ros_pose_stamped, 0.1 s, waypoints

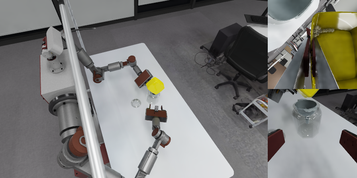R 538 -153 159, 43 77 -47, 87 -49 1, 84. L 564 1 188, 15 -98 -12, 73 3 69, 2. Camera 171 -626 1180, 21 55 -81, 93 -36 0
right_pose: {position: {x: 0.5382, y: -0.1528, z: 0.1591}, orientation: {x: -0.737, y: -0.436, z: -0.447, w: 0.260}}
right_gripper: {position: 0.0837}
left_pose: {position: {x: 0.5643, y: 0.0014, z: 0.1881}, orientation: {x: 0.663, y: 0.346, z: -0.212, w: 0.629}}
left_gripper: {position: 0.0025}

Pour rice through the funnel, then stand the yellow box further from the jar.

right_pose: {position: {x: 0.5352, y: -0.1543, z: 0.1532}, orientation: {x: -0.738, y: -0.438, z: -0.442, w: 0.261}}
left_pose: {position: {x: 0.5624, y: -0.0042, z: 0.1852}, orientation: {x: 0.730, y: 0.357, z: -0.152, w: 0.563}}
left_gripper: {position: 0.0000}
